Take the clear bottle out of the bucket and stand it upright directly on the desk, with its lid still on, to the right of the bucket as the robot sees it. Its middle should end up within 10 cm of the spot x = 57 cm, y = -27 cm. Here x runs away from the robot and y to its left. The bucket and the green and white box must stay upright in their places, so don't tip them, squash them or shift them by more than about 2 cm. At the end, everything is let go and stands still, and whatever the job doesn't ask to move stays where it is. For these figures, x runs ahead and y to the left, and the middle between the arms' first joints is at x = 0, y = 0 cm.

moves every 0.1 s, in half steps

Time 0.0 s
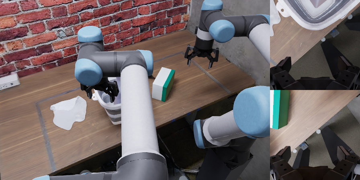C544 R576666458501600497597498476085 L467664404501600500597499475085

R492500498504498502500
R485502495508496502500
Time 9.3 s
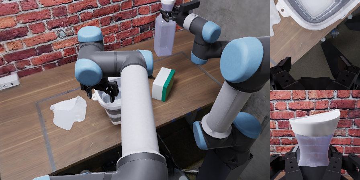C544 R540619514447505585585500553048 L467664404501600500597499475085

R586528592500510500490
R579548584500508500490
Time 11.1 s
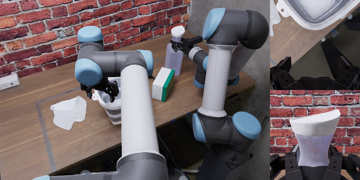C544 R560675535453505588588499547048 L467664404501600500597499475085

R499506497
R499504497
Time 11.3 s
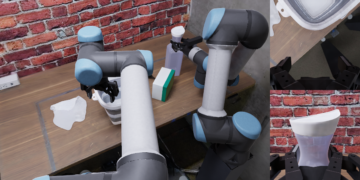C544 R560675535453505588588499547048 L467664404501600500597499475085

R499504497
hold
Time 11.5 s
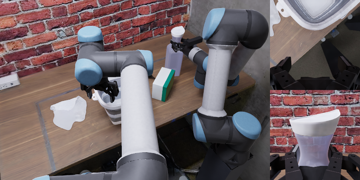C544 R560676535453505588588500547048 L467664404501600500597499475085

hold
hold
R500500500499500502537
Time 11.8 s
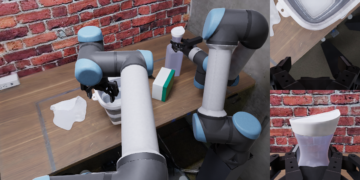C544 R560676535453506588588500547048 L467664404501600500597499475085

R500500500499500502537
R500500500500500500537
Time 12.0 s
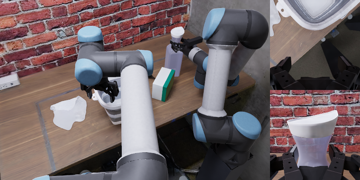C544 R560676534453506588588500547055 L467664404501600500597499475085

R500500500500500500530
R505500489500500500518
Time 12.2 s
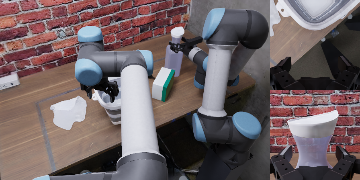C544 R560676534453506588588500547082 L467664404501600500597499475085

R511500478500500500505
R527494451
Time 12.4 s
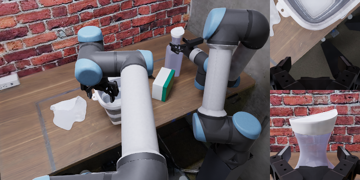C544 R561676532453506588588500547085 L467664404501600500597499475085

R538488432
R544480419
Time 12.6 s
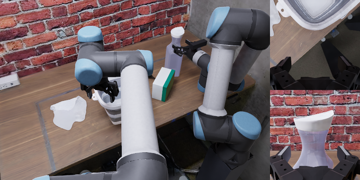C544 R564676527453506588588500547085 L467664404501600500597499475085

R543476421
R532478440
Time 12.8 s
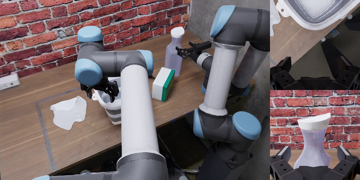C544 R568674518453506588588500547085 L467664404501600500597499475085

R523482458
R511488483
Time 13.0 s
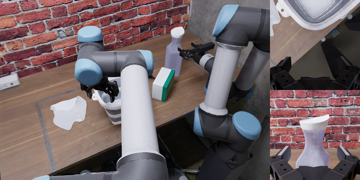C544 R570672515453506588588500547085 L467664404501600500597499475085

R505492494
R500496500
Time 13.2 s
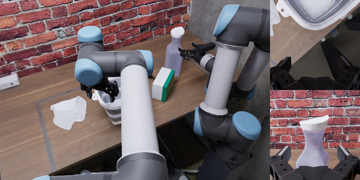C544 R570672515453506588588500547085 L467664404501600500597499475085

hold
hold
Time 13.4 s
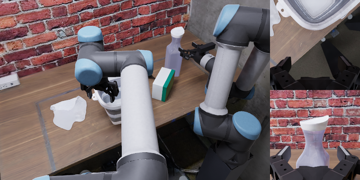C544 R570672514453506588588500547085 L467664404501600500597499475085

hold
hold
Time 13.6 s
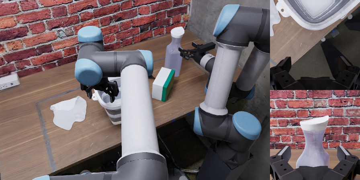C544 R570672514453506588588500547085 L467664404501600500597499475085

hold
hold
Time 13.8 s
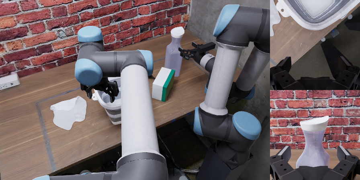C544 R570672514453506588588500547085 L467664404501600500597499475085

hold
hold
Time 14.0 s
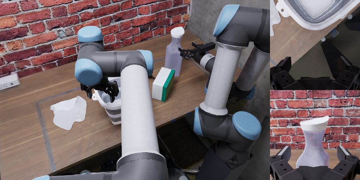C544 R570672514453506588588500547085 L467664404501600500597499475085

hold
hold
